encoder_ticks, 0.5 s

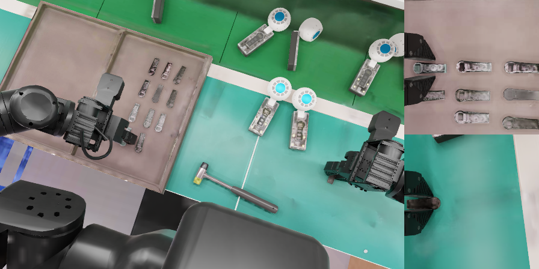R joints -61 -77 85 -126 -146 25 -68, 294 -267 13, 0 0 -100, -14 -99 0, 18. L joints -35 100 -63 -140 136 36 55, 211 310 23, 0 0 -100, -2 -100 0, 25. Camera 143 52 862, 16 6 -98, 31 -95 -1
1353,1177,3020,612,384,2327,1279,18,1652,3186,1335,456,3593,2455,2672,25

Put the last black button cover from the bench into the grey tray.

1308,1163,2980,525,285,2288,1207,4,1592,3280,1414,463,3715,2568,2658,24
